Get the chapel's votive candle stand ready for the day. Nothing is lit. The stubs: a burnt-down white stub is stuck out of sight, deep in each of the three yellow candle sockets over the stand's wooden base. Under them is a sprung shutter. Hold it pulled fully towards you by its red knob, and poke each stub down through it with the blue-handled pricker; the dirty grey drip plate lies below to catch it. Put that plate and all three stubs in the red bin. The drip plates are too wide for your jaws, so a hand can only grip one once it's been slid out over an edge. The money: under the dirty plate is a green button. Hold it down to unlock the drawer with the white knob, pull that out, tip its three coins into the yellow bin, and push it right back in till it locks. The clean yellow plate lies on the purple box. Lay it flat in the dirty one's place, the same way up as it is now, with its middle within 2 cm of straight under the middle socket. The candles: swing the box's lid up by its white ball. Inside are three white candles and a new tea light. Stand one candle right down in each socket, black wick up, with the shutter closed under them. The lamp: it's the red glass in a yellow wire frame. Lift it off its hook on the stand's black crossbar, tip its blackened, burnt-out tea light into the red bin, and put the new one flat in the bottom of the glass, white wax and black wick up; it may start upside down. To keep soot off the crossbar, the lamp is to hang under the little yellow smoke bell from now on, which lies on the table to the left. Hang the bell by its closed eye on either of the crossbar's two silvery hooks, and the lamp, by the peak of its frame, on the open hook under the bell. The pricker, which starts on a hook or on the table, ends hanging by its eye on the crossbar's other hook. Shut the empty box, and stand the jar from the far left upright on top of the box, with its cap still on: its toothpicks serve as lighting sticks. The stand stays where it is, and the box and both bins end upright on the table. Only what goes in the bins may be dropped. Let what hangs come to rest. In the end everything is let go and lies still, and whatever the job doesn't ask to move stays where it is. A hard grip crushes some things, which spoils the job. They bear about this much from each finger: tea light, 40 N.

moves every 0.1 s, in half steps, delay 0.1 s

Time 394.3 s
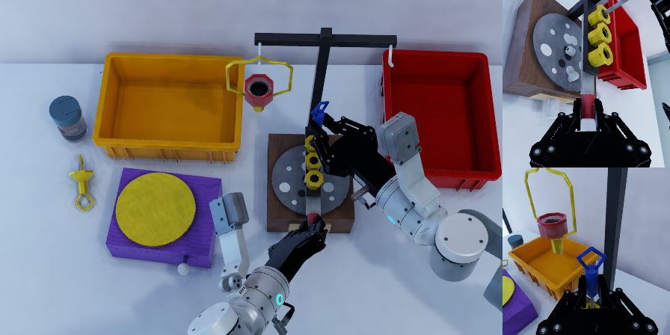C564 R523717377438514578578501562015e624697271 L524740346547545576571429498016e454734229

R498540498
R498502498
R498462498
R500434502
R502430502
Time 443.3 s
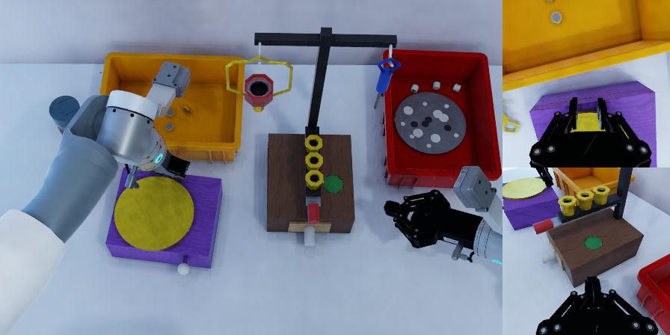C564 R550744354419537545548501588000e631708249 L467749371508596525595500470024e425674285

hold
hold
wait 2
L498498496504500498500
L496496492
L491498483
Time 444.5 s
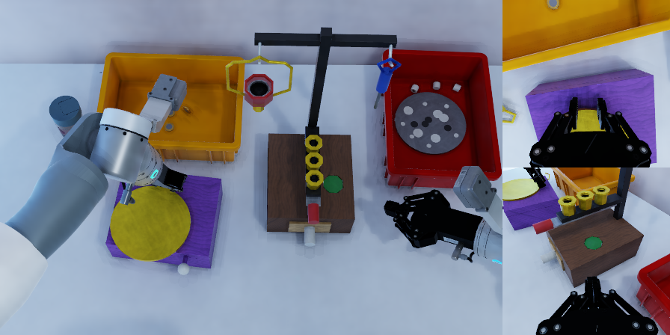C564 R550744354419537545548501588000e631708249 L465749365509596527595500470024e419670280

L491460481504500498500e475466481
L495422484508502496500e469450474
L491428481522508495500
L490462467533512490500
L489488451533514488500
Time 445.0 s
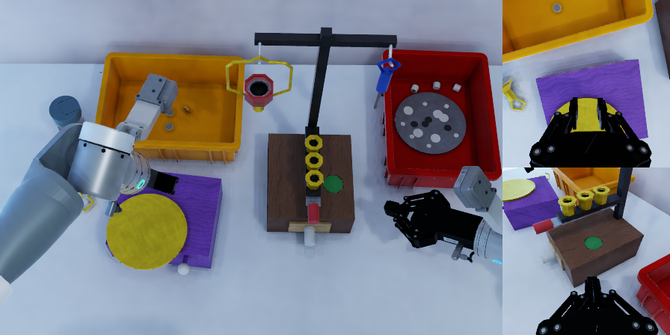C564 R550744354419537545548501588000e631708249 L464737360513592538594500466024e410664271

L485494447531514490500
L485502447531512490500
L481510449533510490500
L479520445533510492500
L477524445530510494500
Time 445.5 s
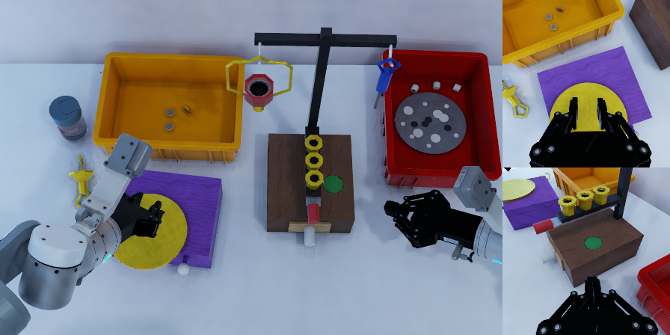C564 R550744354419537545548501588000e631708249 L461735350527572563589506455024e397666246

L477528445530508494500
L477526447530508494500
L477528443528510494500
L477528447530510494500
L475530448530508494500
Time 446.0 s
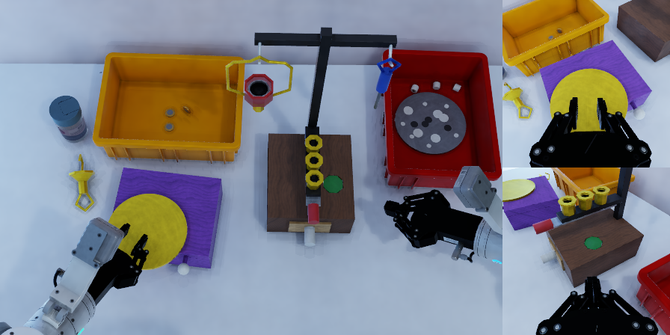C564 R550744354419537545548501588000e631708249 L457738339538546580585516450024e394665228

L473532448530508494500
L473532450530508494500
L477532455524506495500
L488526469514506497500
L495518486520510529500
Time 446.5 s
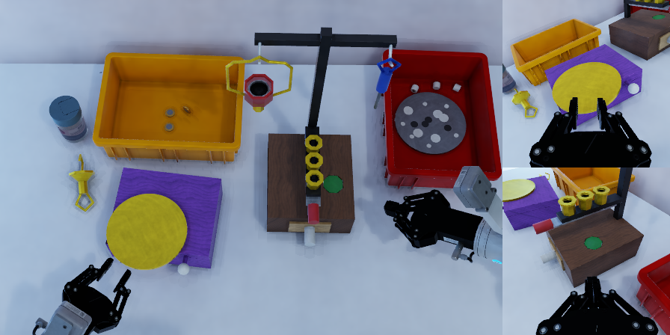C564 R550744354419537545548501588000e631708249 L452742328546519587583526450024e394666228

L498508496534514562500
L498504500538514570500
L498502502536512568500
L498498504538512568500
L500496504538514568500
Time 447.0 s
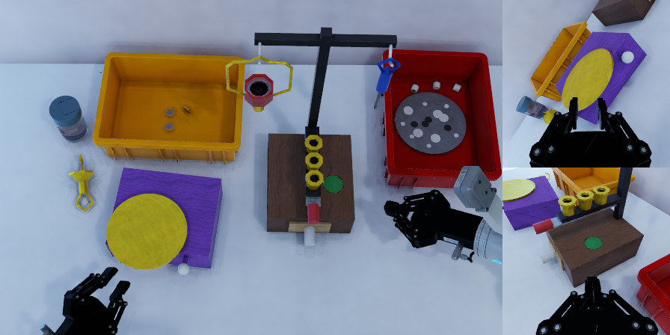C564 R550744354419537545548501588000e631708249 L451744327547519586546578458024e394667229

L498496502538514568500
L498496502538514568500
L496506506530508538500
L494514508522502505500
L498528504514502499500
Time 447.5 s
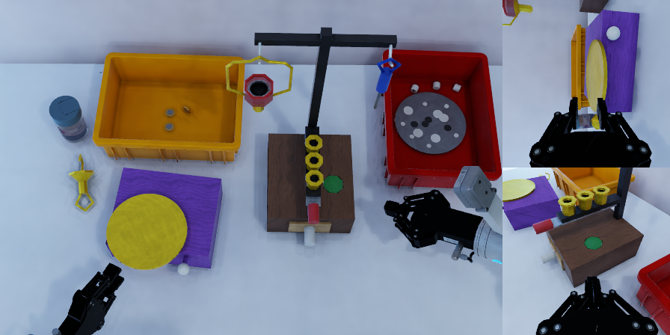C564 R550744354419537545548501588000e631708249 L450743328547513587499599486024e394668231

L500522500506502500500
L498518502506502500500
L496516504510502501500
L498520504510502501500e507530516
L498520502510500499500e507532514
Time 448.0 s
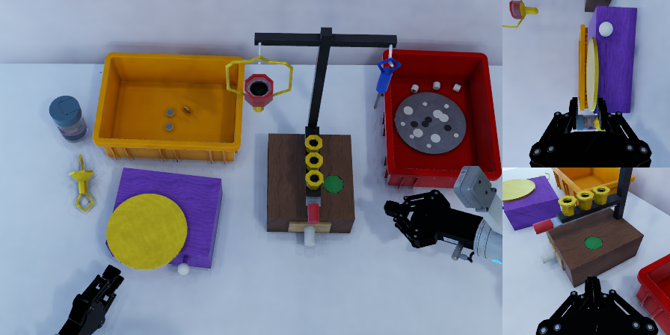C564 R550744354419537545548501588000e631708249 L450746329549504587499600496024e396673238

L496522498506500498500
L500516498
L500504502
hold
hold
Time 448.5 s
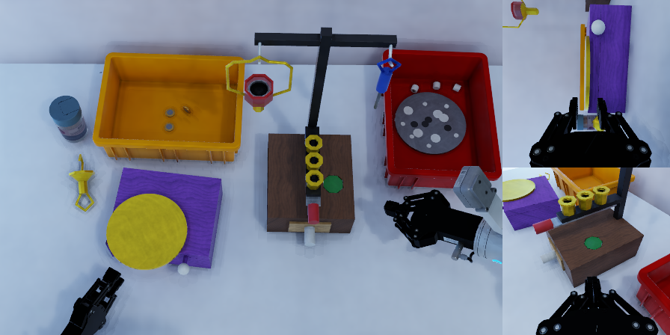C564 R550744354419537545548501588000e631708249 L449749329549500587500600500024e397678241

L507500514
L516500529
L520498533
L516498531
L511498523
L507498516
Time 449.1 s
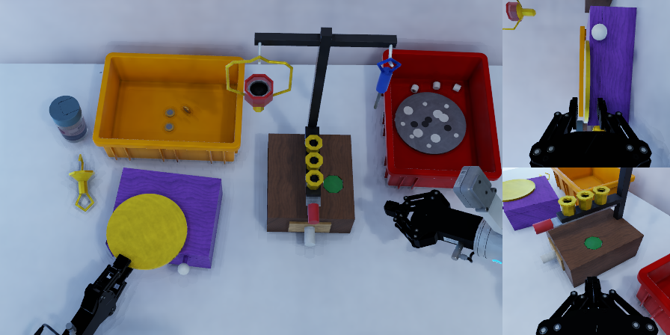C564 R550744354419537545548501588000e631708249 L453749334549500587500600500024e398679243

L503500510502500500476
L500500506502500500476
L500500502500500502488
hold
hold
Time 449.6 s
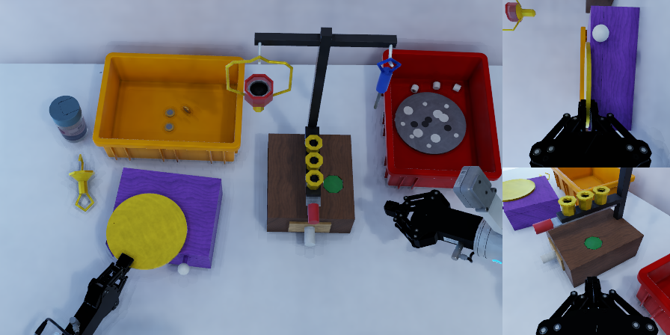C564 R550744354419537545548501588000e631708249 L454749336549500587500600500005e398680244

hold
L506480494
L513460489
L539466490502498498496
L562484498
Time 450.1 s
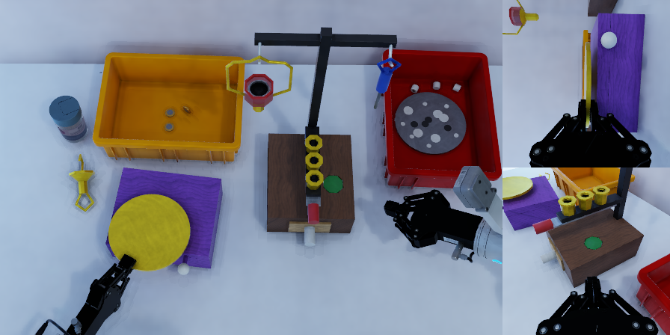C564 R550744354419537545548501588000e631708249 L456746335549501587499600500005e397678242

L580494497500498496496
L552496497
L554498495
L562498498500498500496
L582496495e515536517
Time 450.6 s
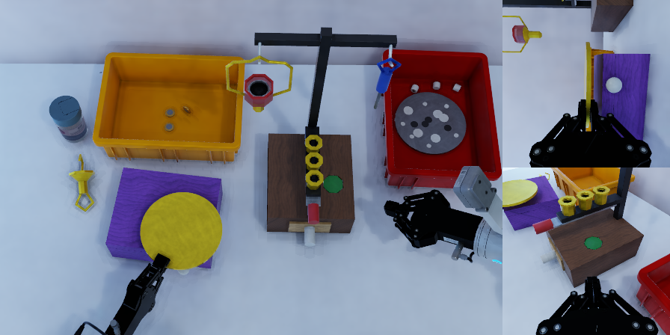C564 R550744354419537545548501588000e631708249 L470745334546500589499600501005e399681246

L554496495500500498496e512528507
L552500495500498496496
L564502502
L582498503500500496496
L554496501
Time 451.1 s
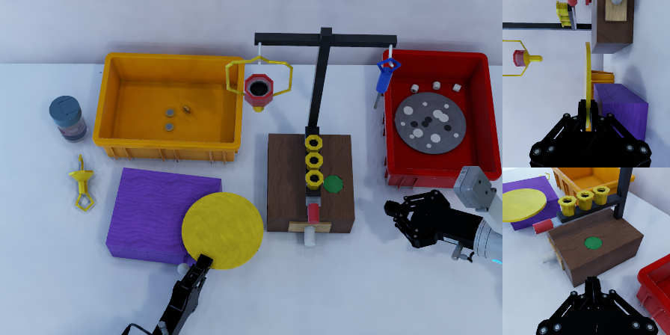C564 R550744354419537545548501588000e631708249 L485745334545500590499600501005e404689251

L554498507
L561500520
L575498524
L549498517
L547496519
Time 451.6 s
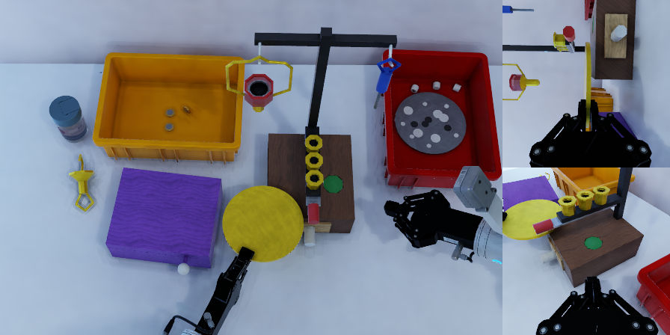C564 R550744354419537545548501588000e631708249 L500746338545500589500600500005e411697258

L555500527
L568496530
L547496521
L539498518
L535502520
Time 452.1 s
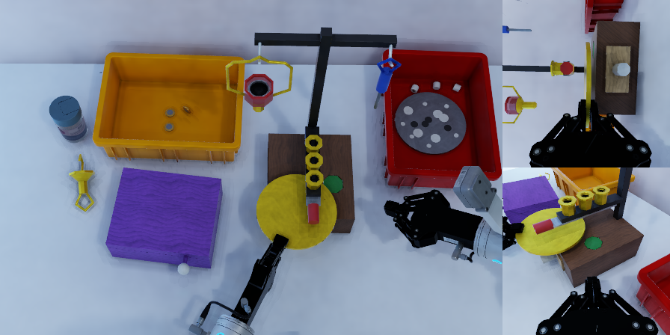C564 R550744354419537545548501588000e631708249 L512746343545500589500600500005e419702264

L537498518
L529498516
L523498513
L519498511e514512501
L514498507e508510498
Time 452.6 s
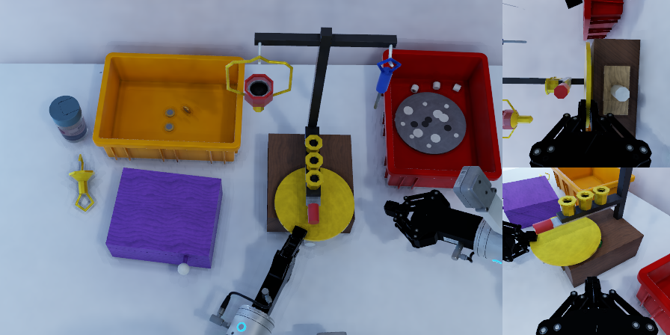C564 R550744354419537545548501588000e631708249 L519747347545499589500600501005e425705268

L510502505
L508506506
L510508509
L510508509
L506502504500500500514
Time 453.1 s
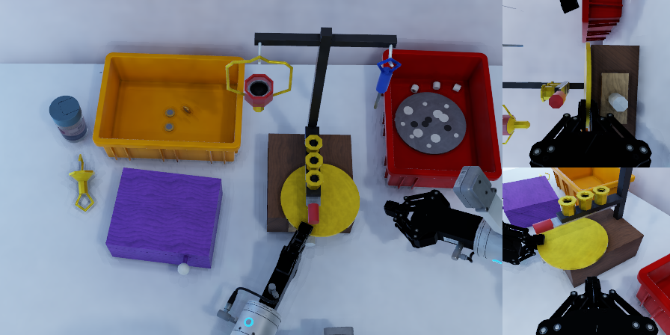C564 R550744354419537545548501588000e631708249 L522748349545499589500600501005e427707268

L502500502500500500514
L500500500500500500511
hold
hold
hold
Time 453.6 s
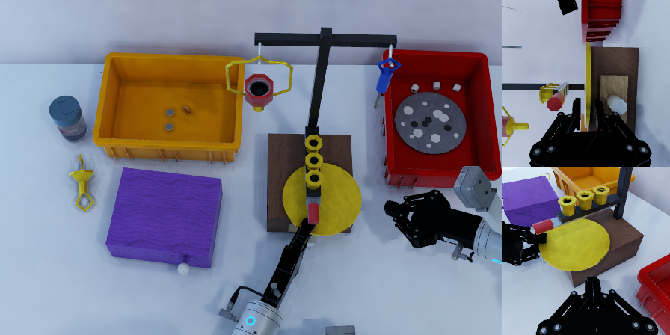C564 R550744354419537545548501588000e631708249 L522749349545499589500600501017e427707268

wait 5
L486500473
L471500448498500500500
L476506459
L466502470488498495517
L448494467480498491517
L436496466478498493510
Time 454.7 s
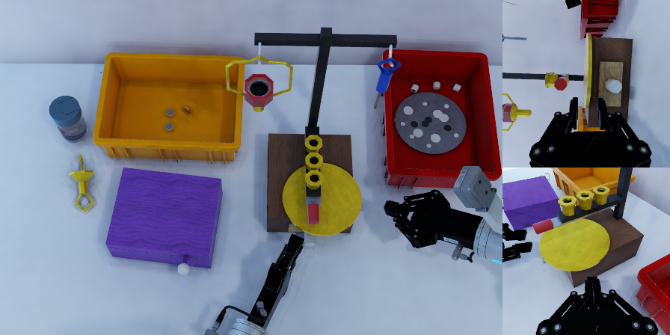C564 R550744354419537545548501588000e631708249 L516748340544503590502600495028e420704263

L434494470480498493500
L432492470478498491500
L433492472478498491500
R490500491502512500500 L433490472478498493500
R481500485502524500500 L431490472478498493500
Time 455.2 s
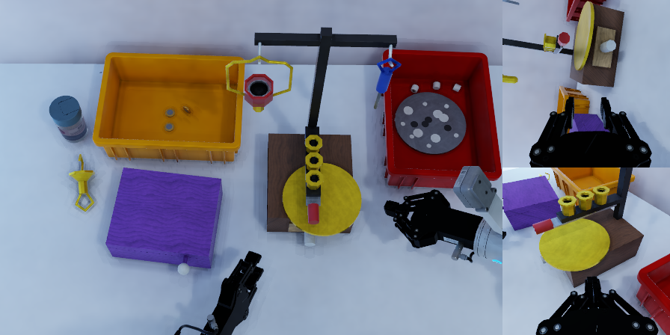C564 R550744355420537547550500586000e631708248 L500747332544518588511596475033e406692253

R476504471500524500500 L431488472480496491500
R476504471500522502500 L431490472478496491500
R476504473500524502500 L432492470478498493500
R476504473500524502500 L431488474480498493500
R468502468500528502500 L459492488472484462500
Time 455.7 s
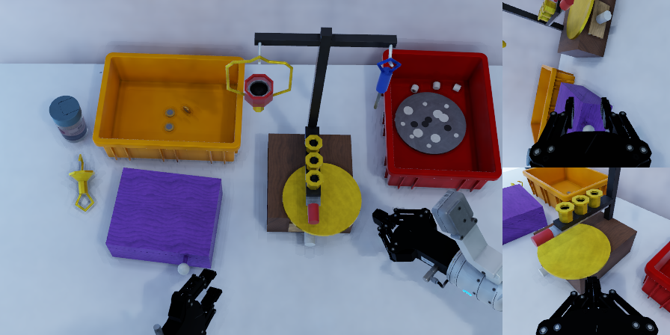C564 R546744351433536565569499572000e632712239 L484745324546531583519588456033e397677239

R464502466500534502500 L482494499462472434500
R458506464500534504500 L500496500460470426500
R454512465500534504500 L498498502460470428500
R458522494500518502500 L500500500460470426500
R461526520 L498500500460470426500
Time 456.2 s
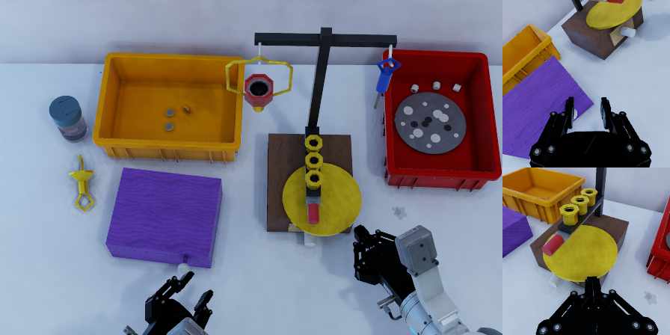C564 R538745345455534583588499548000e624721232 L480744323545533583574538444033e395673235

R484516531 L474516506468480456500
R487504521 L449528515477492485500
R489502517 L431532524478494493500
R493502510 L455514519490496497500
R491502514 L481502511
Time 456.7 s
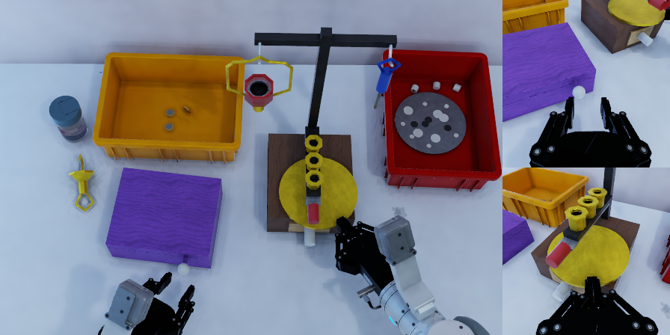C564 R533747351456534583588500547000e618725236 L472750326545541579587500451033e395671233

R487502521
R484502527
R484502527
R506486496500496500500
R528470464502492502500
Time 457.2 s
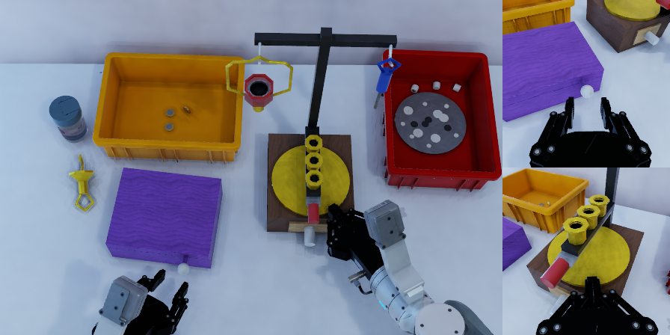C564 R531747355455534583588500548000e615725240 L471750326545541579587500451033e395670232

R543464450502492502500
R526482467e530484466
R529486492506484502500e533476484
R538484500510470507500
R546494509506484502500
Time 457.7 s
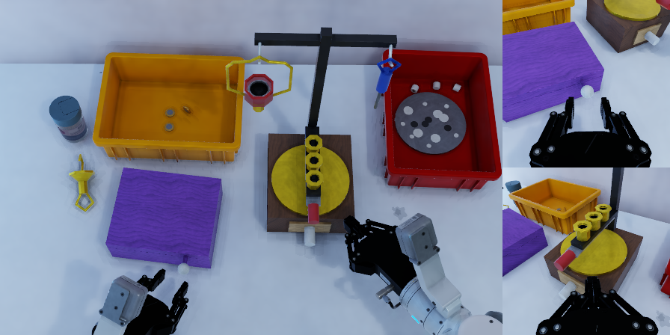C564 R536740348443529577581502559000e625720234 L471750326545541579587500451033e395670232

R537496514504486502500
R527492510506478504500
R539492518508482502500
R523496511504490502500
R520496509502494502500
